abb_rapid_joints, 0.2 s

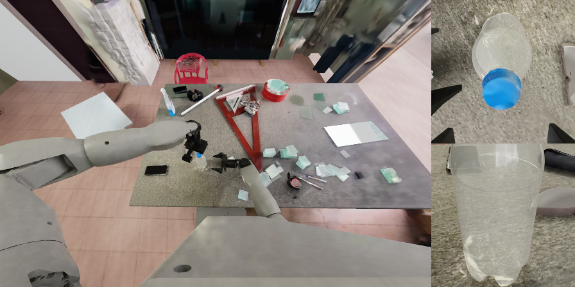R joints 3 -2 14 73 11 15 65, 442 73 82, 14 97 -22, 99 -14 -1, 87. L joints 66 53 -94 -112 -43 -47 65, 455 160 252, 1 0 -100, 38 92 0, 57. Torso joints -135. Base. Camera 161 61 884, 47 0 -88, 0 -100 0
T_ROB_R: MoveAbsJ [2.9,-2.2,13.7,72.8,10.8,15.4,64.8], vmax, fine, tool0;
T_ROB_R: g_MoveTo 87.0;
T_ROB_L: MoveAbsJ [65.5,53.5,-94.2,-111.7,-43.0,-47.3,64.5], vmax, fine, tool0;
T_ROB_L: g_MoveTo 56.7;
Set_torso [-135.0];
Set_base [0.0,0.0,0.0];

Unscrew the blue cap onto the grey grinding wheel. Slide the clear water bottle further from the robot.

T_ROB_R: MoveAbsJ [2.2,-1.1,14.7,71.1,12.1,15.4,63.3], vmax, fine, tool0;
T_ROB_R: g_MoveTo 88.5;
T_ROB_L: MoveAbsJ [64.0,53.1,-94.3,-110.7,-51.2,-52.5,58.5], vmax, fine, tool0;
T_ROB_L: g_MoveTo 55.9;
